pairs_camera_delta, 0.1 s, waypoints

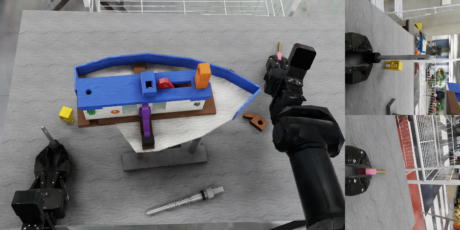R 299 -157 1027, 17 -56 81, 97 25 -2, 12. L -280 83 877, -4 -78 63, 100 1 8, 21. Camera 867, 8 -40 -91

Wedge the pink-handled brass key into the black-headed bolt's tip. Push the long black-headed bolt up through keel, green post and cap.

R: position x=+4 y=-12 z=-25 rotation rx=+0.1 ry=+0.0 rz=+0.2 grip=-12 | L: position x=+1 y=-6 z=-14 rotation rx=+0.7 ry=-0.4 rz=-0.3 grip=-21
